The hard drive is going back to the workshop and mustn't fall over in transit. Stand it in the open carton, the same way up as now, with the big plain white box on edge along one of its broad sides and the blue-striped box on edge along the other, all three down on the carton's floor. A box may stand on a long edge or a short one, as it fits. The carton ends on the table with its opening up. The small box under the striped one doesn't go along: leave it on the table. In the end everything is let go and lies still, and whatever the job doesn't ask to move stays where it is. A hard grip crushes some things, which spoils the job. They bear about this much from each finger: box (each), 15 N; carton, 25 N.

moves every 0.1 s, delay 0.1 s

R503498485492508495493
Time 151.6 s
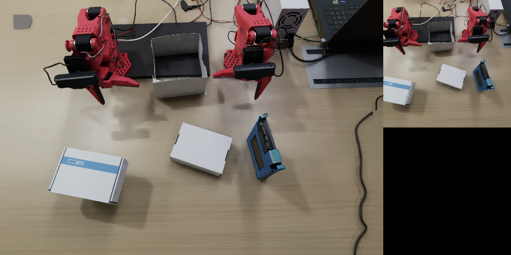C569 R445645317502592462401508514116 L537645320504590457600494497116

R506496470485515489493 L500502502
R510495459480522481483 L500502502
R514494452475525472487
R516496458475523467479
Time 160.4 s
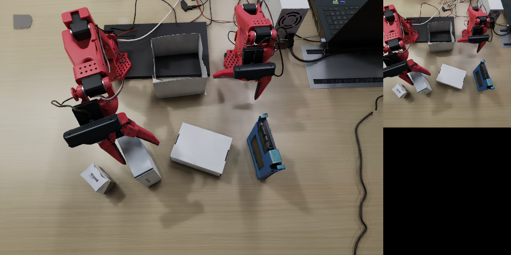C569 R469625275521578442409493458066 L537645320504590457600494497116

R499507501503500501489
R500507501503500501489
R499507501503500501489
R499507501503500501489
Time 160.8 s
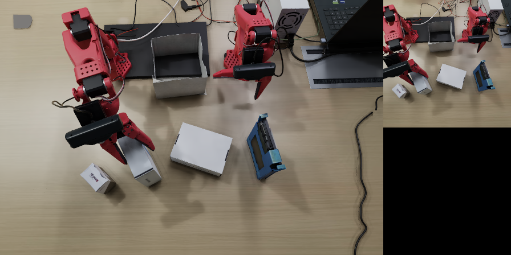C569 R469626275521579443410493458050 L537645320504590457600494497116

R500504501502500501489
R500503501501500500489
R499503500501500500489
R499502500501500500489
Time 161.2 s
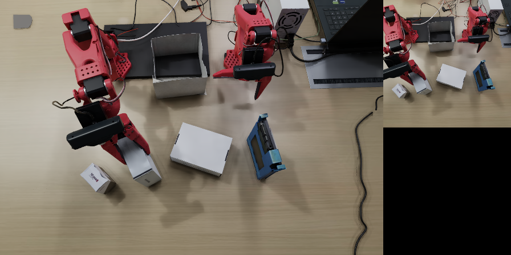C569 R469626275521580443410493458042 L537645320504590457600494497116

R500502501501500500495
R500501500501500500495
R499501500501500500495
R500501500500500500505
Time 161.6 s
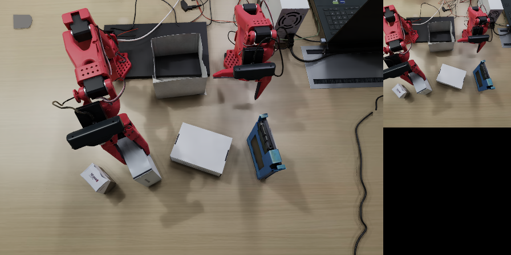C569 R469626275521580443410493458041 L537645320504590457600494497116

R500488501
R501474501
R510461510496495499500
R520450519490489497500
R523448527488485496500
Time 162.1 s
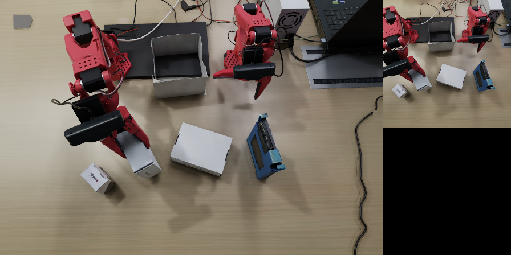C569 R472617280523582448413493451041 L537645320504590457600494497116

R521450528488485495500
R521458535488483494500
R521464540487481493500
R521476546491478495500
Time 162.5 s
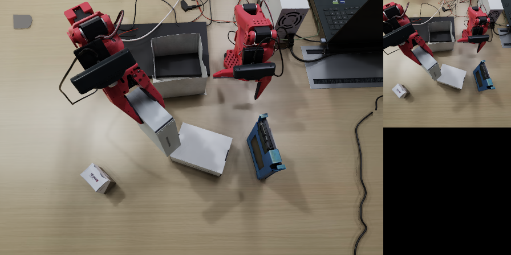C569 R482601294542572444428489432041 L537645320504590457600494497116

R521486549495476497500
R517491552496475498500
R514493553496474498500
R508495554497473498500
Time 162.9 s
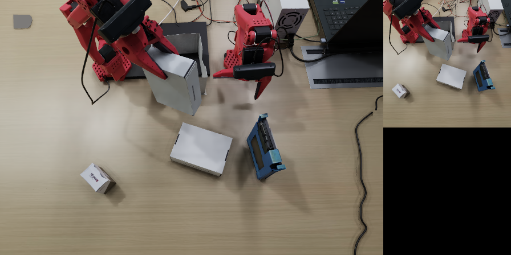C569 R491598315561569461457487410041 L537645320504590457600494497116

R502495554497472498500
R497495545498476498500
R495495535498481498500
R496495519499490497500
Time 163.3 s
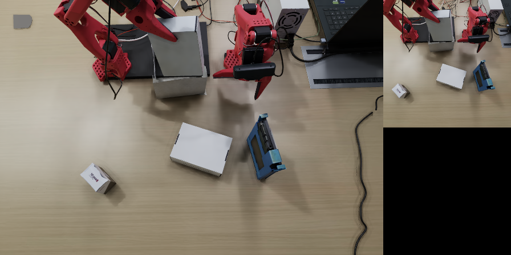C569 R492598335569570483491485402041 L537645320504590457600494497116

R497495505499498497500
R497495501499500497500
R497495501499500497500
R498495501499500497500
R498495501499500497500
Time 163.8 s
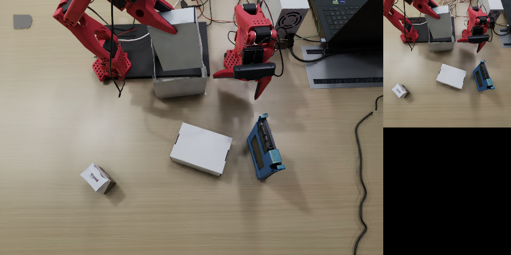C569 R492598336570570485494485401041 L537645320504590457600494497116

R499497500
R499498500
R499498500
hold
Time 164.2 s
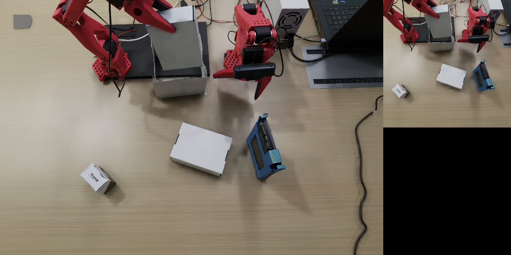C569 R491598336571569484494484401041 L537645320504590457600494497116

hold
hold
R501510500500500503500
R502521500501499507500
R504533499501499512500
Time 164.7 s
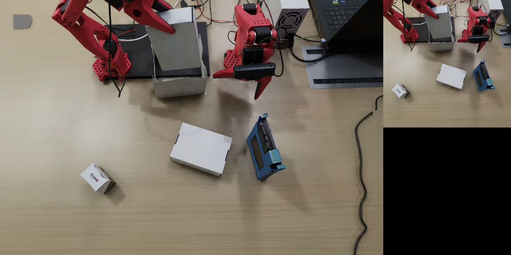C569 R491602336567572485495485401041 L537645320504590457600494497116

R504539499501499514500
R503535496500499510500
R502529494499500506500
R501523492499502503500
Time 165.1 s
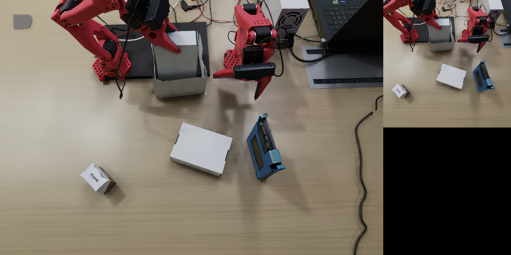C569 R493615336557581487501484401041 L537645320504590457600494497116

R500522490499503502500
R499520490499503501500
R498518492500503501500
R499515494500503500500
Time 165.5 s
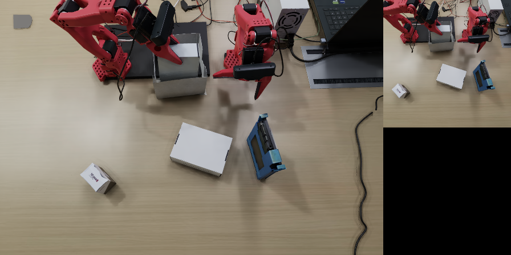C569 R493624335555583487502483401041 L537645320504590457600494497116

R499512494500503500500
R498507494500503501500
R498506495501503502500
R498505495501503502500
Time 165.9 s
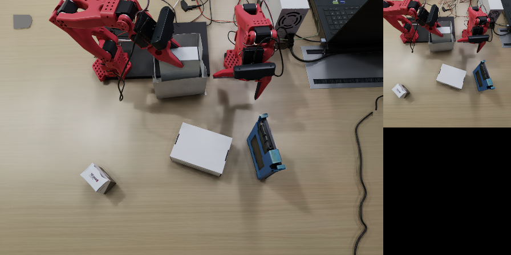C569 R493625334558580486501482402041 L537645320504590457600494497116

R497505495501504502500
R497505495501503502500
R498505495501503502500
R498503495501503501500
R499502497
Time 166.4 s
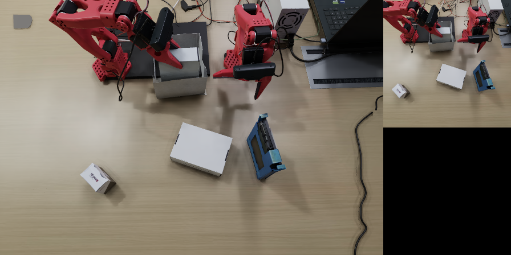C569 R493625334558580485499482402041 L537645320504590457600494497116

R500502499
hold
hold
R500500498500501500518
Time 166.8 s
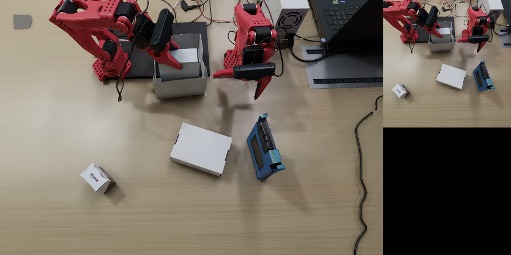C569 R493625333558580485499482402041 L537645320504590457600494497116

R499500497500501501518
R500499497500502500515 L496498495500494504488
R501498496500502499505 L493495490500489508488
R498483498 L489492485500484512470
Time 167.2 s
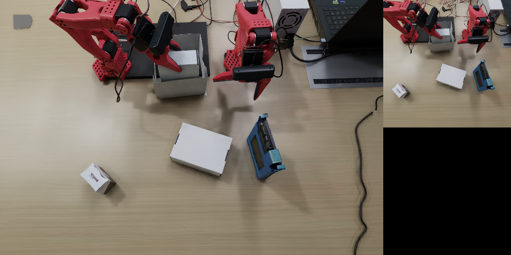C569 R492626331556581483496483402059 L536645319503591460600500506105

R494470501 L485490481500480514477
R495465497505511497500 L482489481501479515464
R495468492511522497500 L480489482502479515476
R500487486518534496495 L478489481503479514465
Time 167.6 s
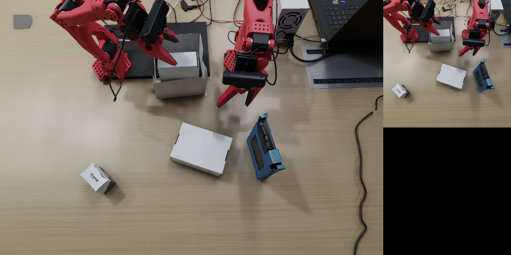C569 R490615330553583481479491403060 L529641312495592462590520538064

R504504482522544494495 L477489481503478514477
R503513480524546495489 L477492474505476513467
R502512479522547494490 L476494467507474511478
R502513479521547493489 L481498461508475508477
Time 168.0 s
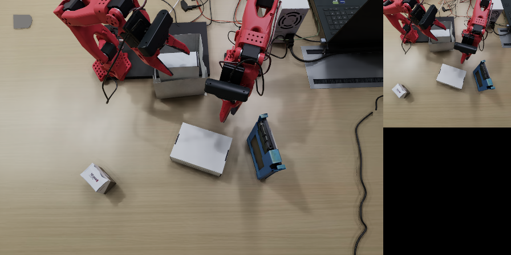C569 R491618321545586476422525442049 L519638301491595469565530570024

R501513479521547493491 L486500458508477505487
R500513478520547493489 L492503457508478503489
R500511477518547492492 L496503456507480502494
R498510477517548492490 L506503464505482501500
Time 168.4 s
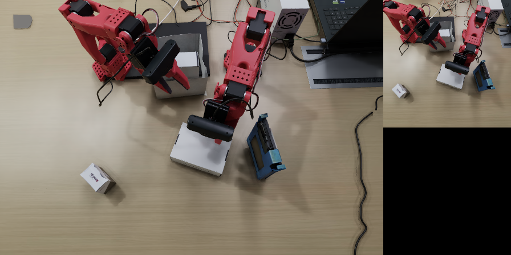C569 R490625312534591475410539518036 L514640284494598479539522590006

R498510477516548491493 L512503471502484501500
R497511476515549491490 L514502483500489501500
R496510476514549491493 L512500493499494500500
R495510476513549491489 L507501498500497500500
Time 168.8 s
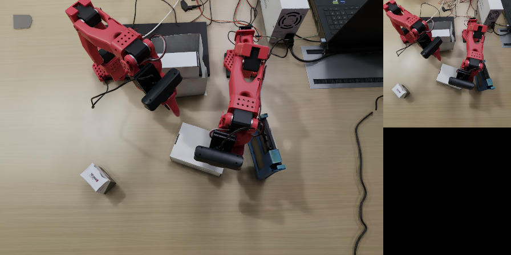C569 R487631302526593475455534583024 L519640276496598480524520595004

R494510476512549491492 L503501499
R493510476512550491490
R492509476511550491493
R490510476510550492493
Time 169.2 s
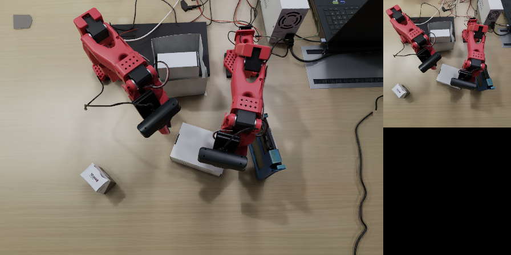C569 R484637291519595475531518593012 L520640276496598480523520595004

R489510477509550492495
R491507482507541494500
R492504485505532495500
R497501492502517497500
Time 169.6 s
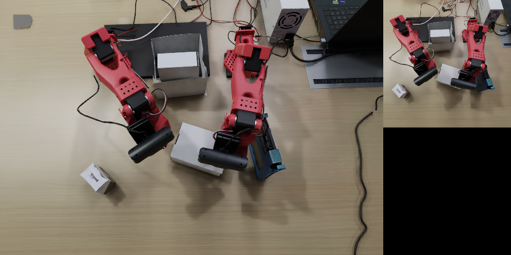C569 R479642283513597478582502557005 L520641276496598480523520595004

R500498498500504499500
R503497500
R502498500
R502498501
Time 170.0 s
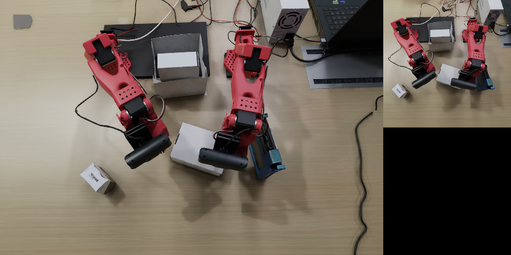C569 R479642282512597478585502553005 L520641276496598481523520595004

R502498501
R502498500
R502498500
hold
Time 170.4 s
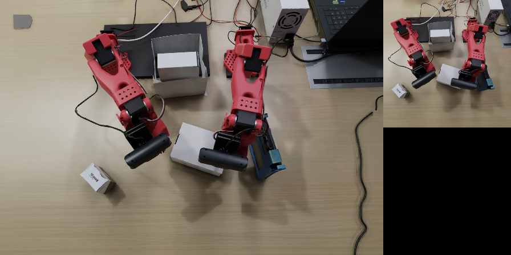C569 R479641282513597477585502553005 L520641276496598480523520595004

hold
hold
R500510501 L503507499502498500500
R501518501 L507514499503497499500
R500524501 L505518500504498499500
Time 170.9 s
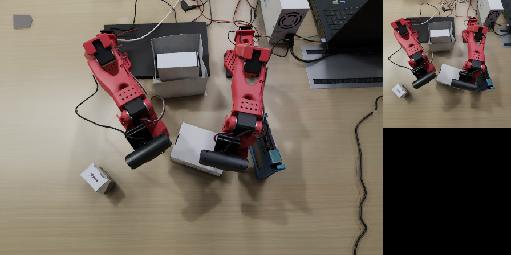C569 R479644282512597478585501553005 L521643275497598482520518596004

R500526500 L501519501504500499500
R504516500500498500500 L494513504503503499500
R508504499 L488503505501505500500
R509500498500497500500 L488501505500506500500
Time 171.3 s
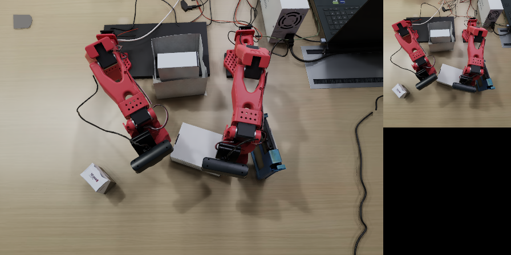C569 R479651282512597478585501553005 L521649276498599487521513597004

R510500498500497500500 L487501505500506500500
R505499499498498499500 L485500504498506500500
R500499499497500498500 L481500503495508501500
R497499498496501498500 L476501507493510502500
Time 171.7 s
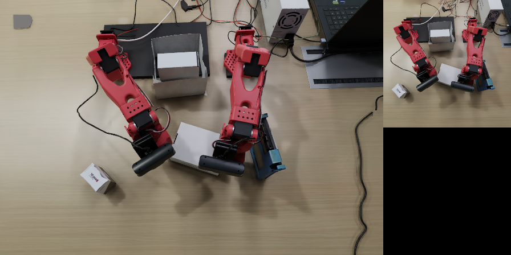C569 R479652281512597479585501553005 L520649276496598483522517596004

R494499497497502498500 L472501512493512502500
R498498497492501495500 L478501520490511503500
R503497496488500492500 L483500524484510505500
R507496498487498492500 L486501529483510505500
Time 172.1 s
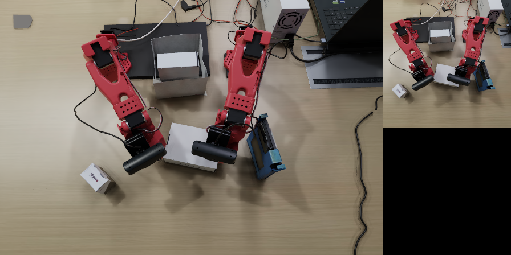C569 R476653281515595472587501549005 L516648279490593465526537589004

R509496499487497492500 L486501531483510505500
R512495501487496492500 L486501531483511506500
R515494502487494492500 L486501531483511506500
R514495503487494492500 L486501531484512507500
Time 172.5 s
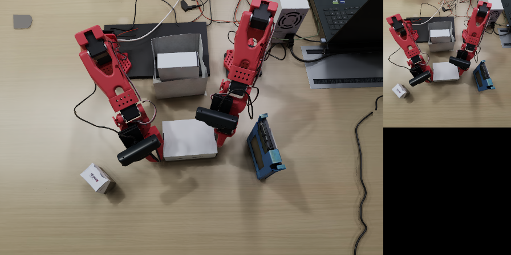C569 R476653279523587456588501548005 L515648290480579442528561574003

R514495505487494492500 L486500530483513507500
R513496507493494496500 L487498523489511505500
R512498508498494499500 L489498517497509502500
R509499506499496500500 L491492507498506501500
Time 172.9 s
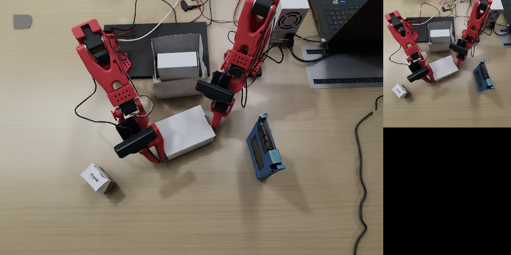C569 R477651279529579446587501549005 L511649300468570436533571562003

R508499505499496500500 L493486501498504501500
R505500503499497500500 L491478496497504501500
R502500502499499500500 L488473493496504502500
R499501500499500500500 L484468490494504503500
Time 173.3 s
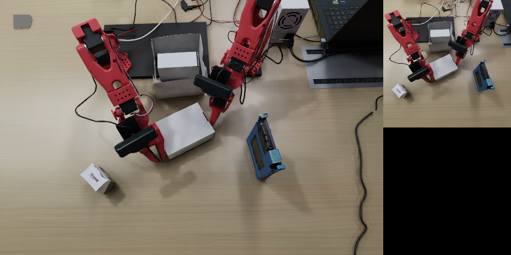C569 R477651279530579446587501549005 L511646301469575441536566565003

R497503499500501500500 L480464488493506504500
R496504499500501500500 L477463486492506504500
R497505500500501500500 L475464486492507504500
R499508502 L473468487494507504505
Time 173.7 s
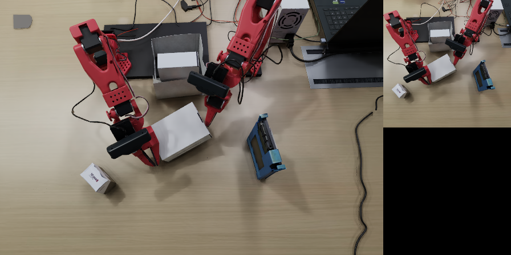C569 R473650275527576441590501543005 L505635296466572439536570562001

R500511503502499501500 L472471488495507503505
R501512505502499501500 L472479490497508501500
R502512506503498501500 L474486491499507500500
R499510504503499502500 L475493491501506499500
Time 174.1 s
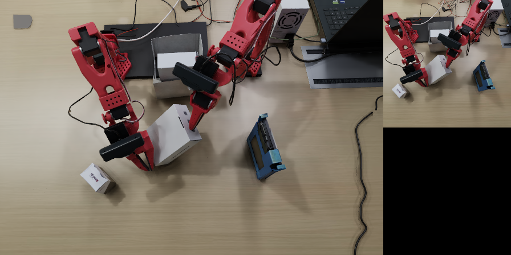C569 R471651274525576440592501539005 L495622289456563436536578551002

R496507501502501501500 L477497491502506497500
R492501498502503501500 L477500490503505497500
R487495494501505501500 L476503489503504498500
R484492492500506500500 L477506490502505498500
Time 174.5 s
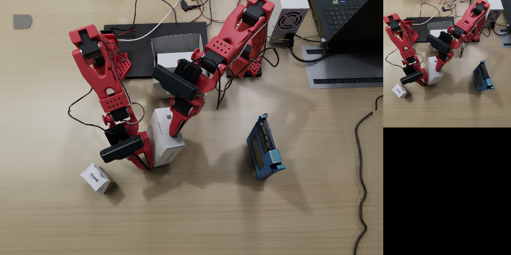C569 R469654274523579443593501538005 L485618284452562438538578549002

R483490490499507500500 L480507490502504497500
R482488490498507500500 L486508493503503497500
R483487489498507499500 L490508496502502498500
R489479493499505500500 L495507499502501498500
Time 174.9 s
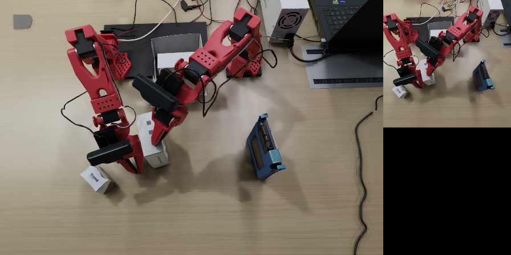C569 R462651271517580442596501529005 L478618280450563440540578548002

R495470496 L499504501502501497500
R497458497497501500515 L500494503502501497500
R497452498498501500515 L499483503502501498500
R498446496497501499530 L498477501498501501500
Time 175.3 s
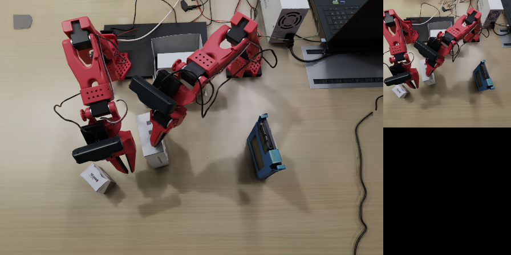C569 R461636271516580442596501528017 L479617280453567443543574552002

R498447497497501500523 L498474500494501504500
R510458507496497498529 L513486497493502497506
R522470517496493496518 L527494492491502490506
R533486529497488496518 L544495490489502483511
